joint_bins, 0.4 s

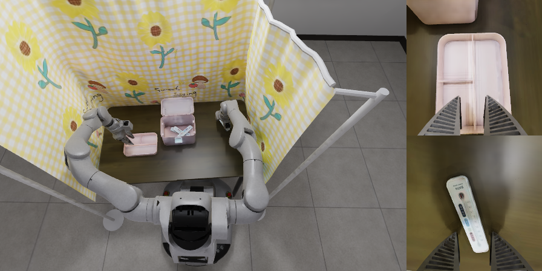R joints 18 -3 -148 -30 -38 40 3, 726 -159 23, 40 2 -92, -24 97 -8, 53. L joints -32 66 132 -69 -32 -5 -63, 508 423 85, 3 -26 -97, -100 -9 0, 40. Camera -155 -40 1425, 47 0 -88, 2 -100 1

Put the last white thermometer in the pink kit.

127 129 127 132 127 130 125 33 128 128 128 128 128 128 128 85
